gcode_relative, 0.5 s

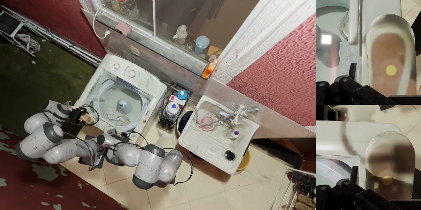R 92 62 383, 1 -29 -96, -95 28 -10, 87. L 212 424 383, -7 -51 -86, -95 30 -10, 88. Camera 162 -201 1899, 19 4 -98, 21 -98 0

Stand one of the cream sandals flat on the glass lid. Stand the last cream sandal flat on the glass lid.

T1 G91 G1 X0.1 Y-5.5 Z-17.5 A0.0 B0.2 C0.0 S47.6
T2 G91 G1 X-2.0 Y-9.1 Z-15.2 A0.0 B0.0 C-0.4 S47.6
